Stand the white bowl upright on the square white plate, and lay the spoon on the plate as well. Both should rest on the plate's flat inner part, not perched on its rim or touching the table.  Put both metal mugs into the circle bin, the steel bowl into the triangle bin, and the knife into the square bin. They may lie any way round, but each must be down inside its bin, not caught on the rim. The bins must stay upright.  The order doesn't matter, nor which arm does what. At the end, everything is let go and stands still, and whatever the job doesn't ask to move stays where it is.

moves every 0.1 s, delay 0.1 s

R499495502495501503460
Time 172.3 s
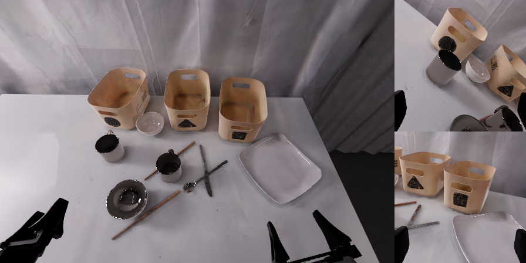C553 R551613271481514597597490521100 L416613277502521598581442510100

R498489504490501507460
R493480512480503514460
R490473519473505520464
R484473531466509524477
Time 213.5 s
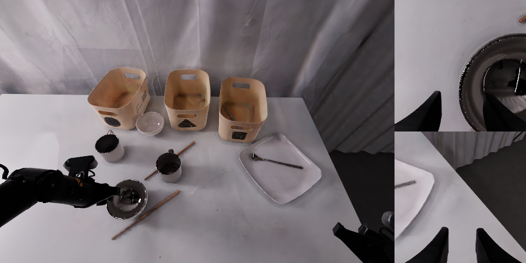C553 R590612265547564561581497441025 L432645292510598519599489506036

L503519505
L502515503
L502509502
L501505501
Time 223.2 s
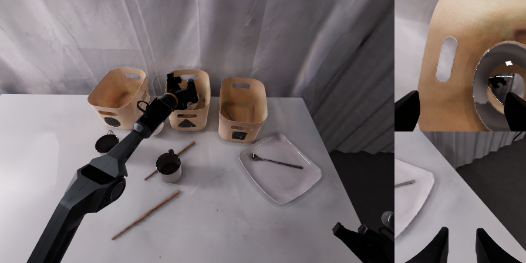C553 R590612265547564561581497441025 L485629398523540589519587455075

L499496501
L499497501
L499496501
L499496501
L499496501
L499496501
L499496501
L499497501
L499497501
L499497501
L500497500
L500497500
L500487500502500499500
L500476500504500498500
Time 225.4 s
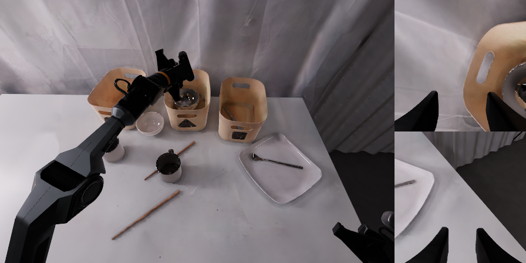C553 R590612265547564561581497441025 L482601385525545586534579449039

L498528422465498492500
L499531419465499493500
L499530419468499494500
L499529418469500494500
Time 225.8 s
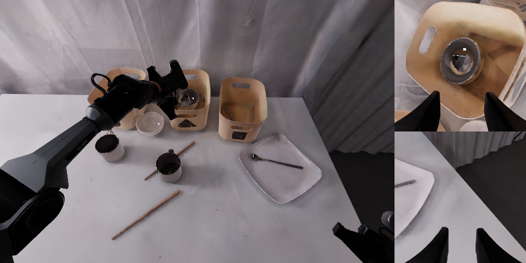C553 R590612265547564561581497441025 L480609359528572564541551425039

L498528418471500495500
L498527417472501495500
L498528419473501495500
L498528420474502496500
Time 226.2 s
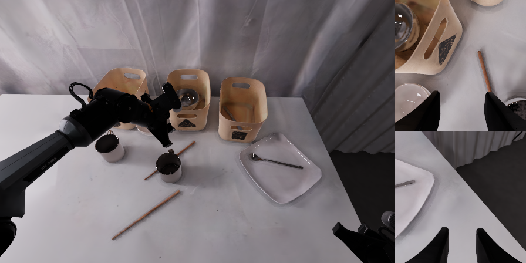C553 R590612265547564561581497441025 L478617333532586540545523414039

L498528431478502496500
L498528440482502497500
L499525459488501498500
L500522474493501499500
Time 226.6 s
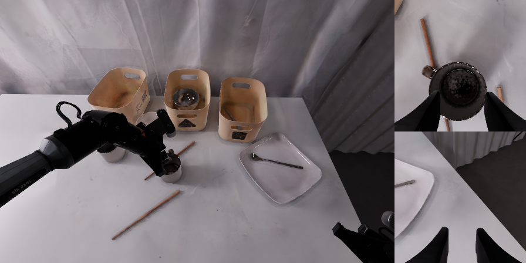C553 R590612265547564561581497441025 L476626314535591521545503411039

L501513487497501500500
L501505494
L501501496
L501501497
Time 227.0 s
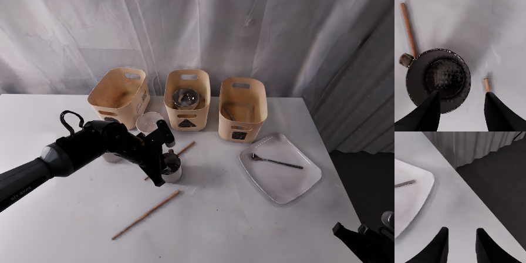C553 R590612265547564561581497441025 L476629311535592518545501411039

L501501497
L502501497
L501501497
L501501497
L502501496
L501501497
L501501497
L501501497
L501501497
L501501497
L501501497
L501500497
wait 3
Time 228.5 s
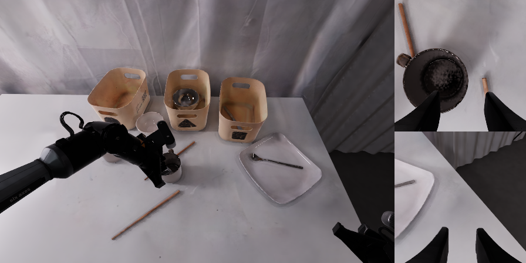C553 R590612265547564561580497441025 L476629310535592518544501410039

hold
L504509501
L509518501500501500500
L513532502
L514544504
L511542504
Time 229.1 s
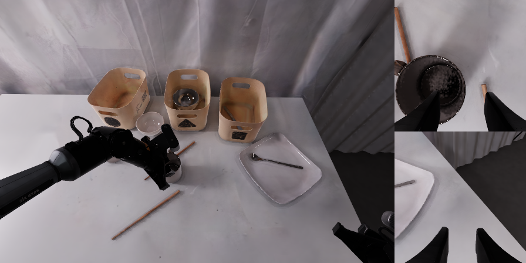C553 R590612265547564561581497441025 L480635311536591519543501410039

L507534504
L504524503
L503519502
L502514501
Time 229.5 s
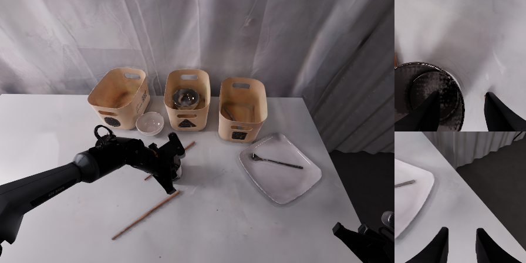C553 R590612265547564561581497441025 L482643312536591519543501410039

L501510500
L500508500499500501461
L499507499499500501461
L499507499498500501478
